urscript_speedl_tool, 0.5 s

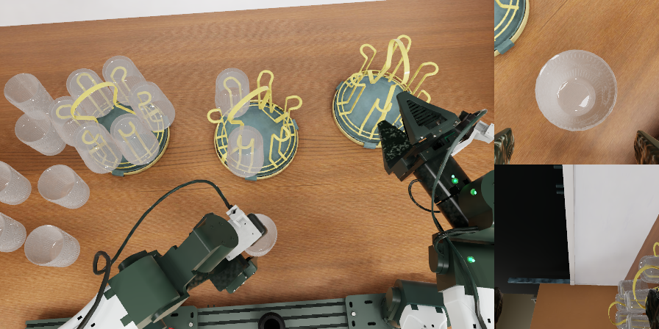R 212 565 281, -48 -1 87, 0 100 1, 93. L -30 757 119, 46 81 37, 63 0 -77, 79. Camera 903, -2 94 34, 100 2 0

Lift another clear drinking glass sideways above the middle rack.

speedl(in_tool([0.000, 0.000, 0.000, 0.00, 0.00, 0.00]), a=5) # right
rq_move(1) # right
speedl(in_tool([0.005, 0.000, 0.090, 0.00, 0.01, 0.00]), a=5) # left
rq_move(42) # left
